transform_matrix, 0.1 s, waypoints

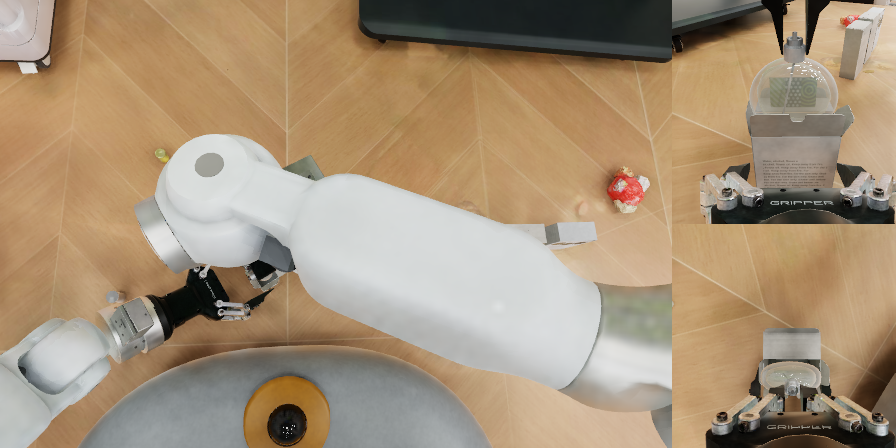R 394 41 178, -1 0 -100, -87 -49 1, 14. L 391 42 56, 42 -76 -50, -87 -49 0, 86. Camera 306 -3 776, 21 -12 -97, -5 -99 11
right matrix: 0.487 -0.874 -0.005 0.394 -0.874 -0.487 -0.004 0.041 0.001 0.007 -1.000 0.178; gripper: 0.014
left matrix: 0.239 -0.874 0.424 0.391 -0.435 -0.487 -0.758 0.042 0.868 -0.003 -0.496 0.056; gripper: 0.086

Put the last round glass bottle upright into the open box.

right matrix: 0.487 -0.873 -0.008 0.392 -0.873 -0.487 -0.002 0.041 -0.002 0.008 -1.000 0.176; gripper: 0.009
left matrix: 0.236 -0.877 0.419 0.390 -0.436 -0.481 -0.760 0.043 0.868 -0.003 -0.496 0.056
